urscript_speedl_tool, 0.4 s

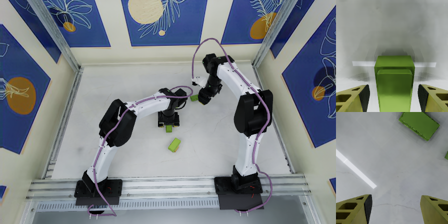R 188 740 515, -5 100 4, 66 1 75, 51. L -8 832 410, -1 100 -2, 100 1 4, 50. Camera 851, -1 86 51, 100 1 0

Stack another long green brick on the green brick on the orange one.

speedl(in_tool([0.000, 0.000, 0.000, 0.00, 0.00, 0.00]), a=5) # right
rq_move(116) # right
speedl(in_tool([-0.002, -0.001, -0.008, 0.00, 0.00, -0.01]), a=5) # left
rq_move(206) # left
